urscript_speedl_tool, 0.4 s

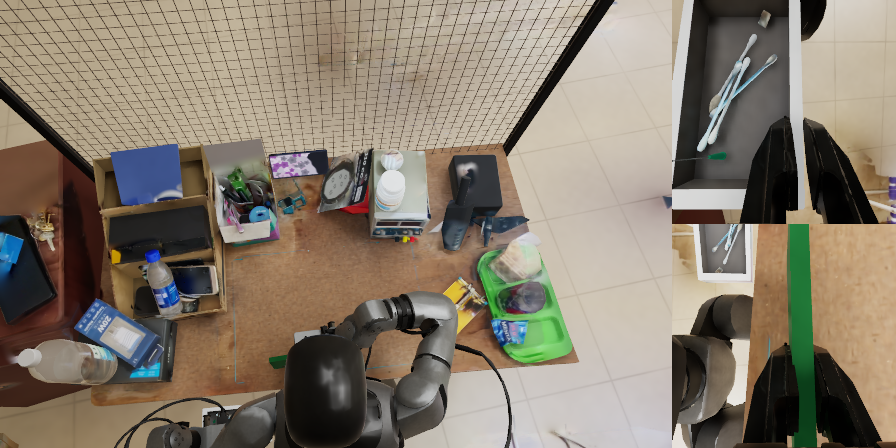R -62 1024 113, -56 81 -18, -16 10 98, 10. L -260 1108 -69, 42 91 -9, 14 -16 -98, 8. Camera 1095, -1 92 38, 100 1 0

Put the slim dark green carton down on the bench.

speedl(in_tool([-0.037, 0.021, -0.032, -0.03, 0.02, -0.02]), a=5) # right
rq_move(235) # right
speedl(in_tool([0.017, 0.011, -0.051, 0.01, -0.19, 0.02]), a=5) # left
rq_move(255) # left
